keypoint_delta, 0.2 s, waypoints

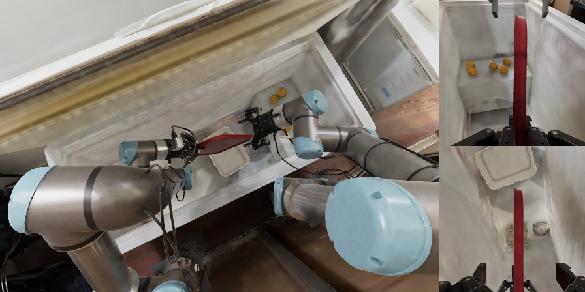R 89 892 214, -62 77 -13, 19 -1 -98, 88. L -77 975 180, 75 64 17, 22 1 -98, 12. Camera 1551, 0 98 19, 100 0 0

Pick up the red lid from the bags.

R499501499500500498501500498 L500500500497500512503500488
